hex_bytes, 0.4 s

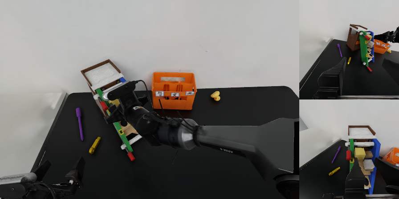R -121 408 344, -53 43 73, 81 1 59, 45. L -253 427 147, 5 33 94, 99 -17 1, 100. Camera 628, -3 76 65, 100 4 0

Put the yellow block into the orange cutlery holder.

81380B87C82980F7D38A6800800800800800800000
